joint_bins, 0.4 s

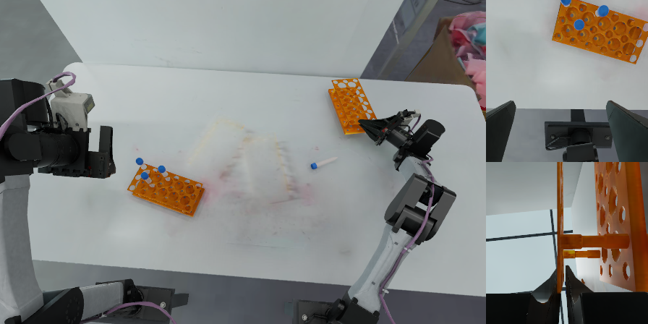R joints -26 154 114 25 -70 78, 595 -384 99, 72 69 -9, -9 -3 -100, 4. L joints 11 85 111 -88 4 11, 270 326 322, 48 2 -88, 0 -100 -3, 87. Camera 48 -17 854, 43 3 -90, 8 -100 1

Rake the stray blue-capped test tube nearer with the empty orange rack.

128 136 132 134 128 130 0 128 128 128 128 128 128 255
